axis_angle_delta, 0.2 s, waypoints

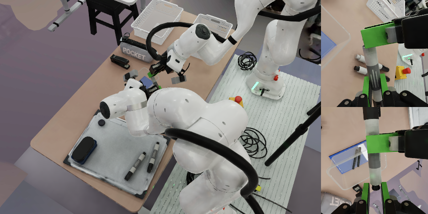R 468 34 171, 53 25 -81, 29 85 45, 22. L 416 79 132, -19 -84 -51, -61 -31 73, 19. Camera 50 710 1151, 26 -46 -85, -87 -49 0

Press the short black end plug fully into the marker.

right position: 0.2 -0.1 0.1; rotation: -0.28 -0.94 -0.18 0.2; gripper: 3.6
left position: -0.2 -0.1 0.0; rotation: -0.30 0.35 -0.89 0.3; gripper: 0.0
